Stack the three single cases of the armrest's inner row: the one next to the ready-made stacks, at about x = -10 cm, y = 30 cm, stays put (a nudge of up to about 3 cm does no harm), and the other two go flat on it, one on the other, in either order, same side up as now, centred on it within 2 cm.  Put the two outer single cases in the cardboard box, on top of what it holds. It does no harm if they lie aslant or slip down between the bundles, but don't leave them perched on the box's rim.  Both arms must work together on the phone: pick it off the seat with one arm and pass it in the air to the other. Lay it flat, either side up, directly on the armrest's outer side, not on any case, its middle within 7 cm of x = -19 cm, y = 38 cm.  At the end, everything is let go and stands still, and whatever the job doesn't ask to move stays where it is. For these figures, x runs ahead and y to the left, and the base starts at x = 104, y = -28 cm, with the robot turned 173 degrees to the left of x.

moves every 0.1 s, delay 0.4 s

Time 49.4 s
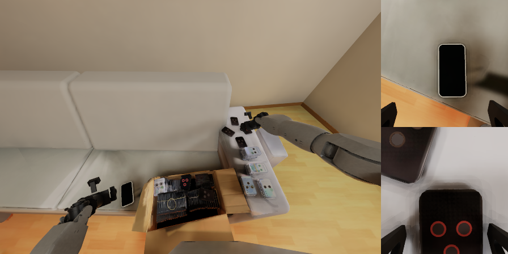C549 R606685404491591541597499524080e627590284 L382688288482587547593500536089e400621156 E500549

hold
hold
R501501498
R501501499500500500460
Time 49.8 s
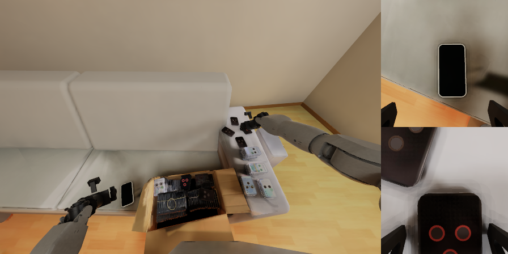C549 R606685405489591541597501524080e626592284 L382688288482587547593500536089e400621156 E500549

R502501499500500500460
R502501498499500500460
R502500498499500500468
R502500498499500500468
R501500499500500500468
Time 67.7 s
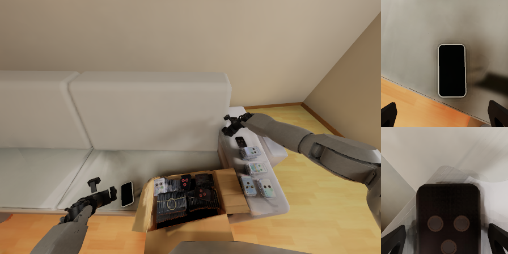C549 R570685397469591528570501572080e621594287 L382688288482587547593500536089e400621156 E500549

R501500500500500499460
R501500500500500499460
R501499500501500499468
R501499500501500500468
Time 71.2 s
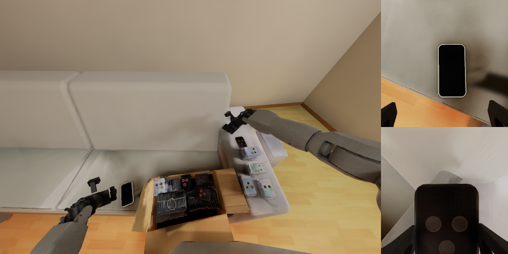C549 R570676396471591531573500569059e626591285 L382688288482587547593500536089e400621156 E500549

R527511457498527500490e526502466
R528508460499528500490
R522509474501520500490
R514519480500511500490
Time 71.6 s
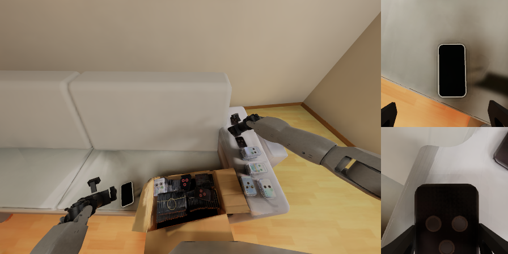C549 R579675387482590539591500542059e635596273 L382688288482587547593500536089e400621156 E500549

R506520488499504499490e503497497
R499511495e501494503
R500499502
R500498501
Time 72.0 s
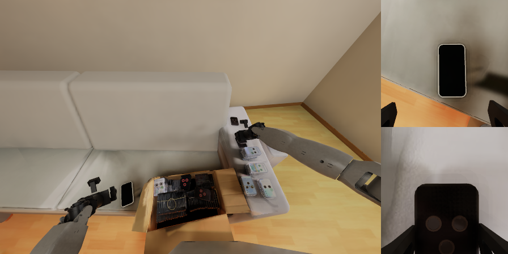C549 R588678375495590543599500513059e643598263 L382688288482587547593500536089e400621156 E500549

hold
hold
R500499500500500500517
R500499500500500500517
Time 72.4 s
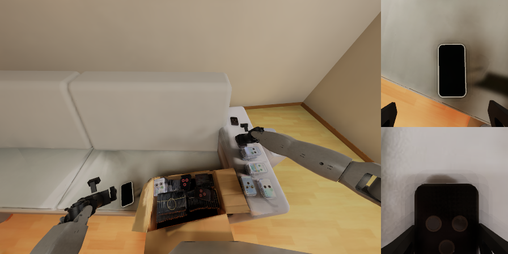C549 R589683373496591542599499511059e643598262 L382688288482587547593500536089e400621156 E500549

R500499501500500500516
hold
hold
R498498500
R499498500
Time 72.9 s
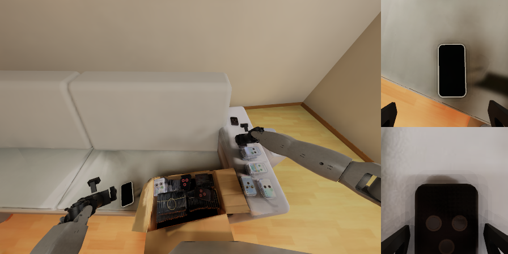C549 R589683373496591542599499511073e643598262 L382688288482587547593500536089e400621156 E500549

R500487506
R500477512
R500471535503503500506
R501469555507506500506
R498480566508508501500e470496537
R495492566508509501500e463499539
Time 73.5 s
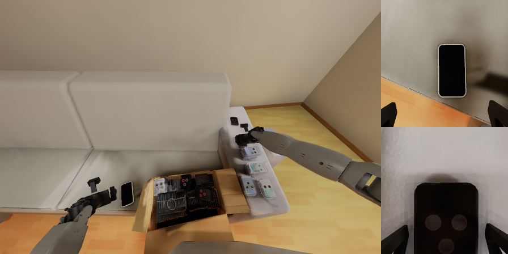C549 R589682373496591541599499511075e642598263 L382688288482587547593500536089e400621156 E500549

R496499566508509500500
R495502564507508500500
R494506553505505500500
R495507545504504500500
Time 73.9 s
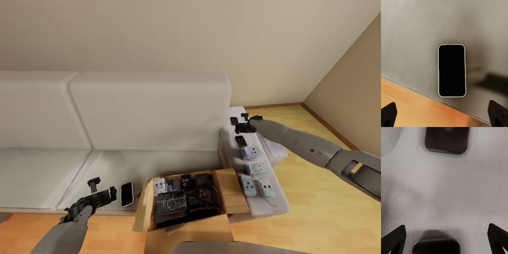C549 R590674393500588548600499502080e635597273 L382688288482587547593500536089e400621156 E500549

R496504531503503500500
R498502519
R498500509
R503498504
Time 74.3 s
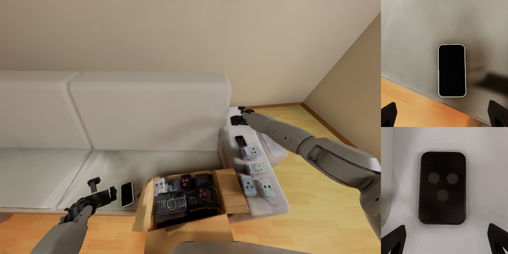C549 R590677415505584554600499493080e619599286 L382688288482587547593500536089e400621156 E500549

R504497501
R503497501
R504497501
R504497501
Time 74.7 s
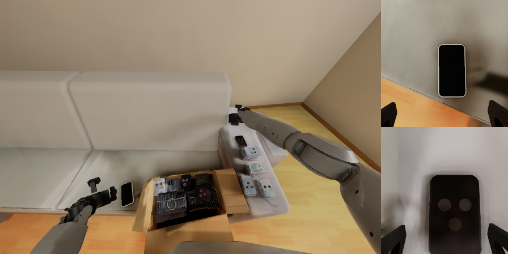C549 R587679422505583556600500492080e609599291 L382688288482587547593500536089e400621156 E500549

R503497501
R503498501
R502498500
R501498500
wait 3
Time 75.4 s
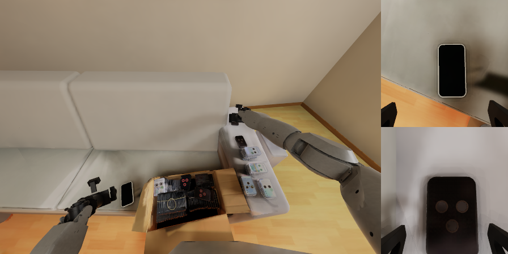C549 R588678422505583556600500491080e609599291 L382688288482587547593500536089e400621156 E500549

hold
R500500502
R501502505
R501502506
R496501507
R494501507
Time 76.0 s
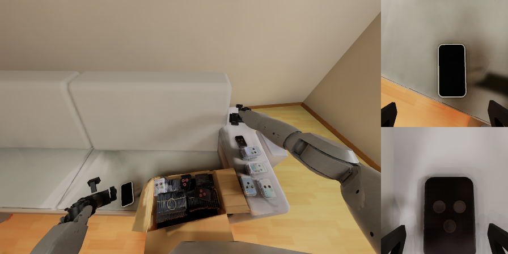C549 R589679422505583556600500491080e609599291 L382688288482587547593500536089e400621156 E500549

R493501506
R496502505
R498504504
R498503503
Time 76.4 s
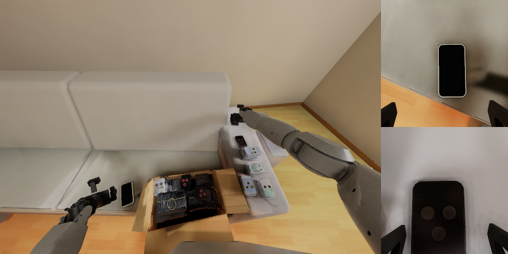C549 R592680424506583556599499490080e607599292 L382688288482587547593500536089e400621156 E500549

R496504502
R496505502
R496504501
R495503500
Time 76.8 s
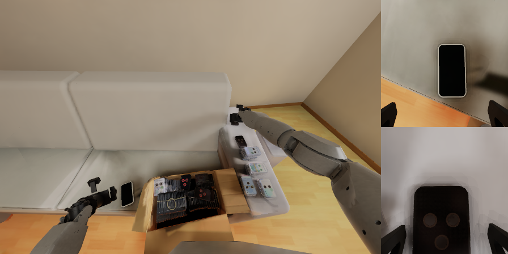C549 R592682425506583556599499490080e603600294 L382688288482587547593500536089e400621156 E500549

R496504500
R497505500
R497505500
R496505500
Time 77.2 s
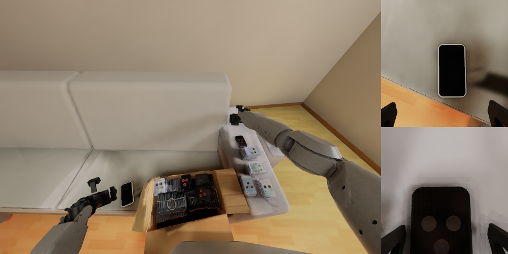C549 R591684426506583556600499490080e601600295 L382688288482587547593500536089e400621156 E500549

R495506499
R495508498
R495510497
R495511497
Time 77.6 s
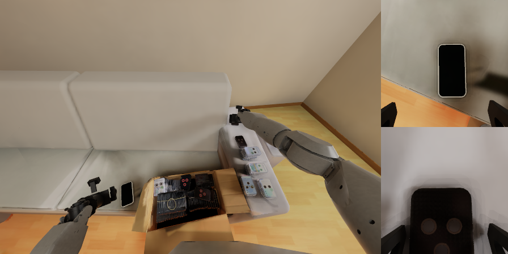C549 R591685426506582557600499490080e599600295 L382688288482587547593500536089e400621156 E500549

R500500500500500500500
R500500500
R497503500
R498503499
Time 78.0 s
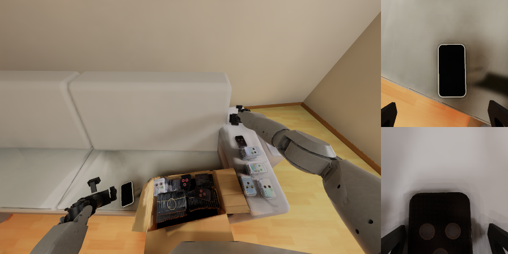C549 R592685427506582557599500490080e598600296 L382688288482587547593500536089e400621156 E500549

R494501498
R494501498
R495501498
R497501498
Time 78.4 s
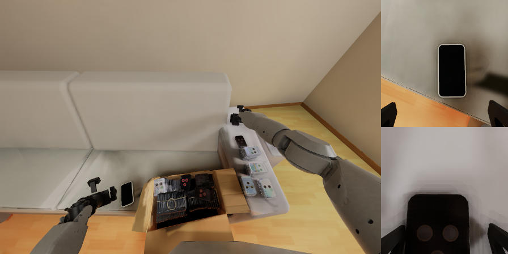C549 R594685428506582557599500489080e598600296 L382688288482587547593500536089e400621156 E500549

R497501498
R498501498500499501460
R498501498500499501460
R501501498499500500460
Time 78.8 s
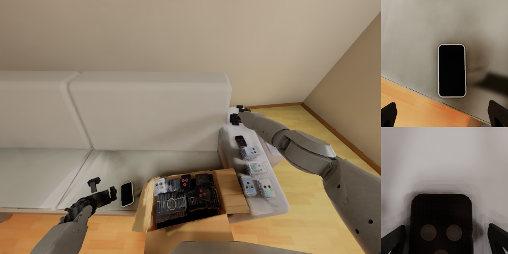C549 R593685428507582557599499489080e598600296 L382688288482587547593500536089e400621156 E500549

R501499499500500499468
R501499499500500499468
R502500499500500500468
R502492500
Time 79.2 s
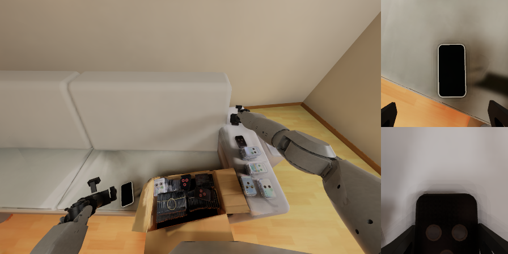C549 R591685428505581558600501490059e598601296 L382688288482587547593500536089e400621156 E500549

R500484500
R502475500
R502468503
R502475504
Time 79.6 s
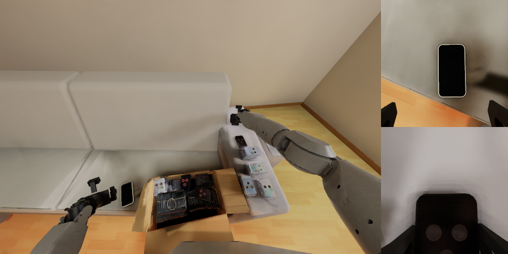C549 R591685428505581558600500490059e599600295 L382688288482587547593500536089e400621156 E500549

R502483505
R500491504
R499494503
R498494503
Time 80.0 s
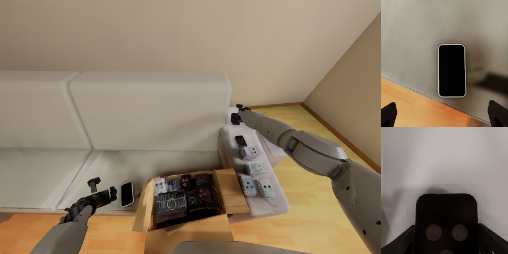C549 R591680426506582557600500491059e604599294 L382688288482587547593500536089e400621156 E500549

R498494503
R499495502
R499497501
R499497501
R499497501
R500497500
R500497501
R500498501
R499498500
R499498500
hold
R499499488499499500490
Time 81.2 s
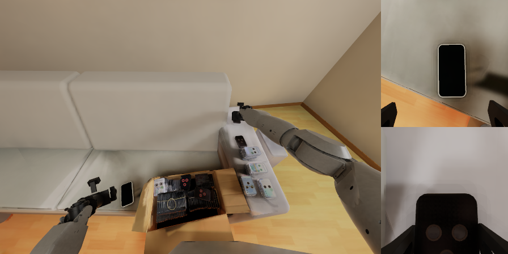C549 R592677427506582558600500490059e606598294 L382688288482587547593500536089e400621156 E500549

R499498476499497500490
R498498457500494501490
R508503446499495499490
R511504456499497499490e543500469
R508502452499496499490e541498467
R501499446500494499490
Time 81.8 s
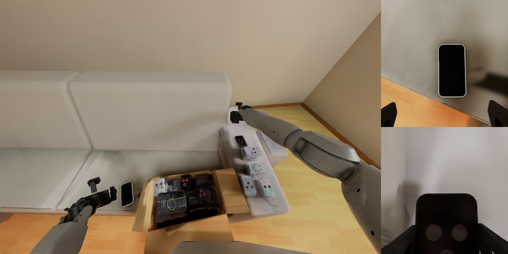C549 R587675423502581558600501495059e612598290 L382688288482587547593500536089e400621156 E500549

R493497439500492501490
R501499437499494500490
R505504440499495500490
R504507444499495500490
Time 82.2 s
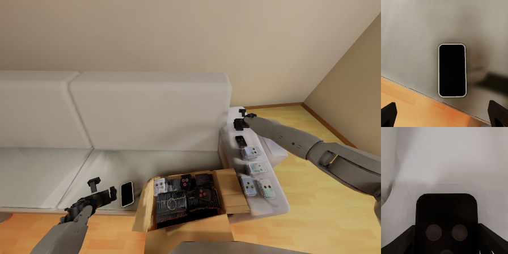C549 R589676404501582557600499500059e628598278 L382688288482587547593500536089e400621156 E500549

R503512462499496499490
R502515480
R501511494
R498505498
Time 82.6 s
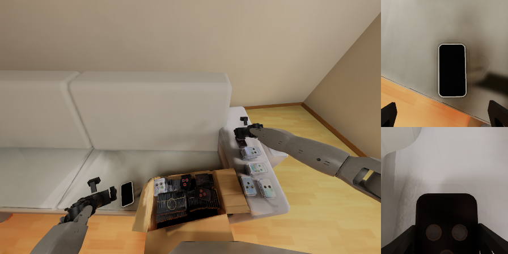C549 R586675382494582557600501510059e642596265 L382688288482587547593500536089e400621156 E500549

R498502499
R498501500
hold
hold
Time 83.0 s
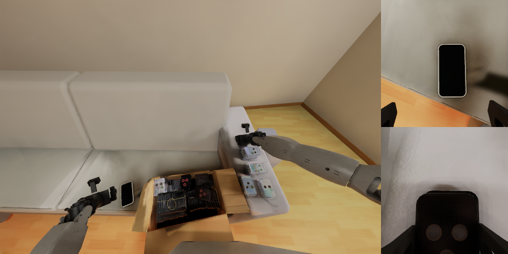C549 R587680374493583556599500512059e646595259 L382688288482587547593500536089e400621156 E500549

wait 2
R499500499500500500517 L501507501
R499499499500500500517 L502515502
R499493499500500500516 L505534503
R500485500 L505547506e494505517
R500468499 L507556508e496509522
R501455498 L504556509
